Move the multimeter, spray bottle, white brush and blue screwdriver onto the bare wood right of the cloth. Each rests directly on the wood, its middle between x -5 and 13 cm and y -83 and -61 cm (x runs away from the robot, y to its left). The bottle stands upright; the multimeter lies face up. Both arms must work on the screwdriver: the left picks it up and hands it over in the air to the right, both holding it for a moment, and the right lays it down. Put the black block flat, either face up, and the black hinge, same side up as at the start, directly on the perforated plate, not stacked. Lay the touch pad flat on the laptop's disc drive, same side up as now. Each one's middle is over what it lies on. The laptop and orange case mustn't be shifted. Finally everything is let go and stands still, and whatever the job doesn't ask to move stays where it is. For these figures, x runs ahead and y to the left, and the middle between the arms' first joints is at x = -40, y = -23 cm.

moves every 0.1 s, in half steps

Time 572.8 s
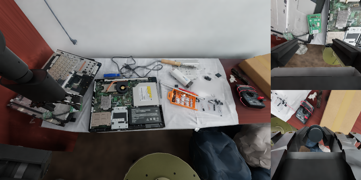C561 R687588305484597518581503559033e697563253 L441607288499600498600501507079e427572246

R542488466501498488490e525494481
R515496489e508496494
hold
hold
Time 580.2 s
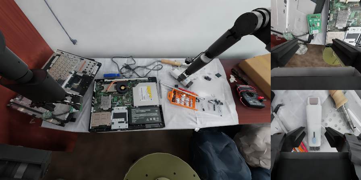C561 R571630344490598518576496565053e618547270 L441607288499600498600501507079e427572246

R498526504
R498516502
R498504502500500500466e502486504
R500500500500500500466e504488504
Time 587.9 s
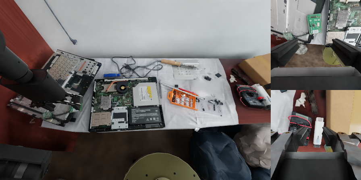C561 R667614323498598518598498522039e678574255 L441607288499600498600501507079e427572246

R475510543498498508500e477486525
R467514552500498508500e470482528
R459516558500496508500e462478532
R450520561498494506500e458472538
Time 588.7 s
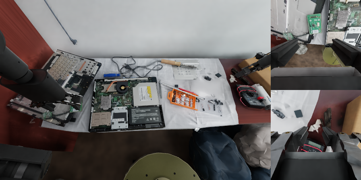C561 R649623345489599513595507531039e662563268 L441607288499600498600501507079e427572246

R438524536496484498500e452452531
R442520529496484494500e452450529
R447518521498484492500e455454523
R453516513498482494500e461458518
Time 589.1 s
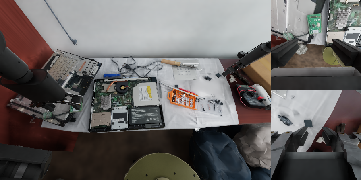C561 R635629351491599509590504544039e651553275 L441607288499600498600501507079e427572246

R461512510498484494500e465460516
R470508506498488492500e471464512
R478506503498490494500e479474509
R488502501500494498500e488488503
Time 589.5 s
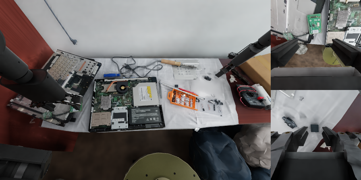C561 R629631352495600507586501551039e646546277 L441607288499600498600501507079e427572246

R496500502e498500500
hold
hold
hold
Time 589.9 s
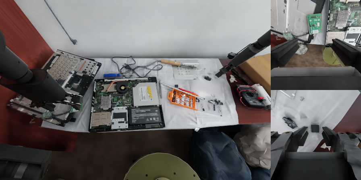C561 R629632352495600507585501552039e645546277 L441607288499600498600501507079e427572246

hold
R498510502502498500500
R498518504504496500500
R500516500
R500510500
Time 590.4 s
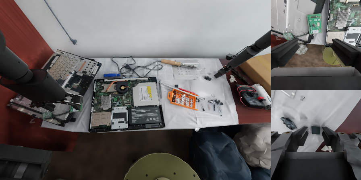C561 R628634353495600508584500554039e645549276 L441607288499600498600501507079e427572246

R498508500
R500508500
R500504500500500500471
R500500500500500500471
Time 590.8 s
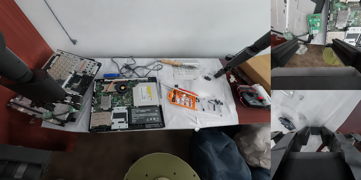C561 R628635353495599509584500554026e645549276 L441607288499600498600501507079e427572246

R500500500500500500481
R500502500500500500487
R500500500500500500487
R500500500500500500487
R498480500
R496460500
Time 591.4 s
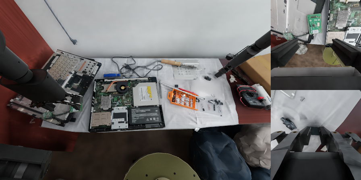C561 R628632353495599509584500554023e645549276 L441607288499600498600501507079e427572246

R474448500504492500490
R454442499506482500490
R440436497508476498490
R432432498510476499490
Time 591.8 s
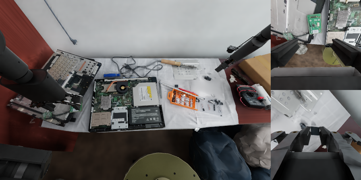C561 R620621353494599512578497563023e643549276 L441607288499600498600501507079e427572246

R460462500504486500490
R492494500
hold
hold
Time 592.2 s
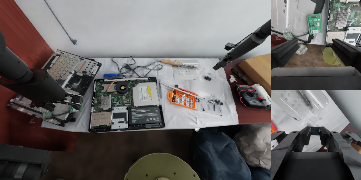C561 R614616352493599513573496568023e640548276 L441607288499600498600501507079e427572246

hold
R478508501502494500490e490504497
R422528503506482500490e460504492
R364546502512470499490e433500486
R334550496514462499490e419498479
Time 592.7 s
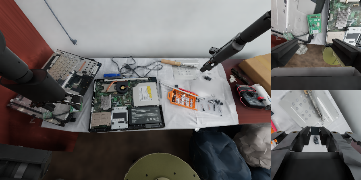C561 R595623353491598519561490578023e632549274 L441607288499600498600501507079e427572246

R344542487514464499490e423492480
R395524486510476501490e453498483
R458508494504490500490e478496493
R494502500
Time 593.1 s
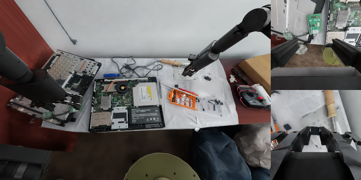C561 R576628351488597523549486586023e622548271 L441607288499600498600501507079e427572246

hold
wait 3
R500512500
R502524500
R500516500
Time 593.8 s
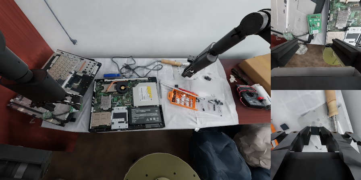C561 R576630351489597523549485586023e622549271 L441607288499600498600501507079e427572246

R500508500e500490504
R500506500
R500506502
R500508502
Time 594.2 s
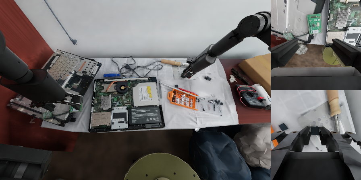C561 R576632351489597523549486586023e623548271 L441607288499600498600501507079e427572246

R500504500498500500514
R500502498498500500514
R500498502500500500512
hold
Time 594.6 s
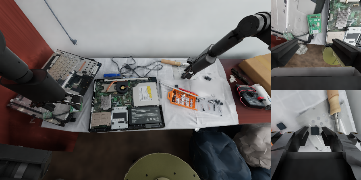C561 R577633352489597522550486586035e622546271 L441607288499600498600501507079e427572246

Re502508498
Re502510498
hold
R504482498
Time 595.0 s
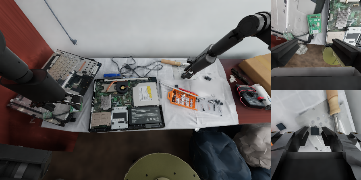C561 R576632352489597522549486586035e622545272 L441607288499600498600501507079e427572246

R506464498
R526454496492500496507
R547446493482502491507
R528464500490502493505e493418518
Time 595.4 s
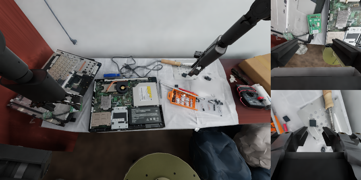C561 R583623351493599515550490586040e622536274 L441607288499600498600501507079e427572246

R502484502
hold
hold
hold
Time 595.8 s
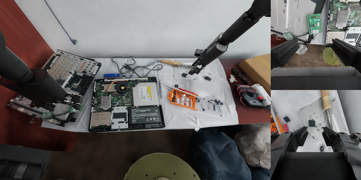C561 R583622351493599515549490586040e622534275 L441607288499600498600501507079e427572246

hold
R512504501e508510500
R542510500496500500500e526528504
R580518497494502498500e542546504
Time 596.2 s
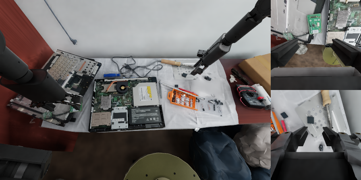C561 R588623351493599514549491587040e625538275 L441607288499600498600501507079e427572246

R601522488492502496500e558562501
R605526478490500493500e558560495
R590522475492500494500e552552493
R559514481496500496500e537538492
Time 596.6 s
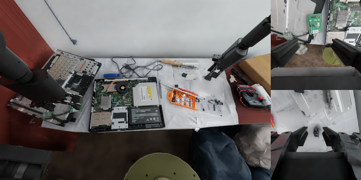C561 R608627347497600509549494587040e636549274 L441607288499600498600501507079e427572246

R523506491e514516497
R504502498
hold
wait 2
R502510500500484498500
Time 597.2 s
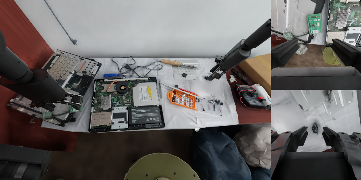C561 R611628346498600508546494588040e638551274 L441607288499600498600501507079e427572246

R502518500500468496500
R500522500500480498500
R500526502
R500516502
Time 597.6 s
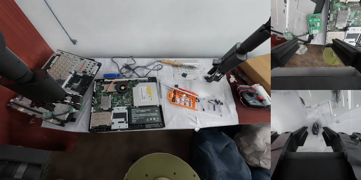C561 R611632346498600508536493593040e638551274 L441607288499600498600501507079e427572246

R498510500
R498512500
R500508500500498500460
R500502500500498500460
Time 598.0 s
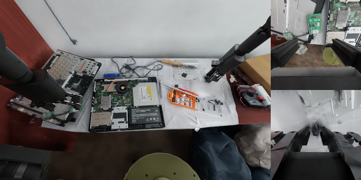C561 R611634346498600508535493593022e638552274 L441607288499600498600501507079e427572246

R500500500500500500472
R500500500500500500485
R500500500500500500485
R500500500500500500485
R496482502
R494464502502502500490
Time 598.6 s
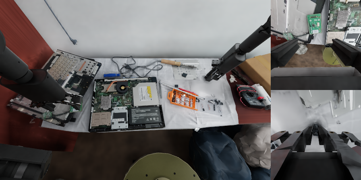C561 R610633346498600508535493593015e638551274 L441607288499600498600501507079e427572246

R473454508508508504490
R457448514512512509490
R474470506506506504490
R494494500
